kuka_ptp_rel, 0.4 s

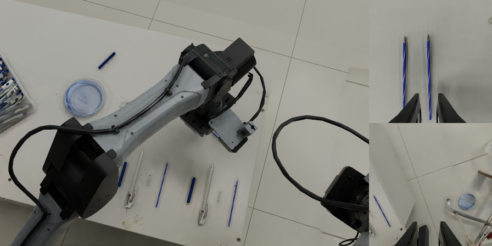R joints -30 84 88 -79 -2 -8, 260 -338 228, 25 -10 -96, -39 -92 0, 20. L joints -34 143 129 -74 5 87, 399 -97 43, -2 -10 -99, -86 52 -3, 17. Camera 134 -104 812, 31 7 -95, 22 -97 0

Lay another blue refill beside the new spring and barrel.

R: GRIP(20.2)
L: PTP_REL {A1 0.06, A2 0.58, A3 -2.22, A4 2.76, A5 -0.02, A6 0.05}
L: GRIP(16.6)
